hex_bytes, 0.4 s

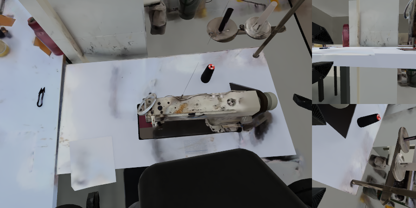R 571 629 279, -46 59 67, 82 -1 57, 108. L -262 805 -140, -12 10 99, 2 100 -9, 36. Camera 814, 0 95 31, 100 0 0

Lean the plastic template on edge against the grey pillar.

8008008008008008000007FB82A9378D57F7810AC7
